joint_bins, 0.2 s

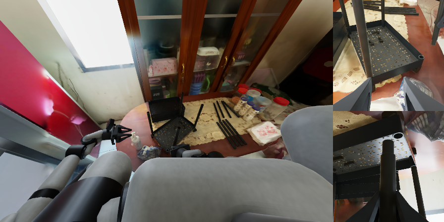R joints -14 61 -85 -142 -134 -12 -57, 282 19 166, 61 32 -73, -37 92 10, 15. L joints 44 60 36 -112 46 -14 -82, 357 280 206, 27 -93 -25, -96 -28 1, 33. Torso joints 679. Base. Camera 65 60 691, 70 1 -72, 1 -100 0

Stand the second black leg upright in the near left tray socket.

113 118 118 135 129 131 120 0 128 128 128 128 128 128 128 97 128 128 128 128
